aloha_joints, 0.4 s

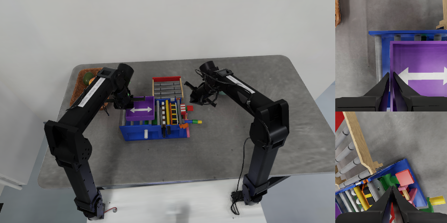R joints 16 106 90 -48 -21 53, 412 -123 140, 27 41 -87, -45 -75 -49, 0. L joints -22 106 102 -71 -3 -20, 378 169 171, 22 -1 -98, -4 -100 0, 3. Camera -134 23 865, 57 -4 -82, -8 -100 -1
[-0.390, 1.857, 1.773, -1.241, -0.051, -0.344, 0.04, 0.280, 1.857, 1.572, -0.833, -0.363, 0.919, 0.00]

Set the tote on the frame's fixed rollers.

[-0.394, 1.839, 1.713, -1.183, -0.064, -0.356, 0.00, 0.280, 1.857, 1.572, -0.833, -0.363, 0.919, 0.00]
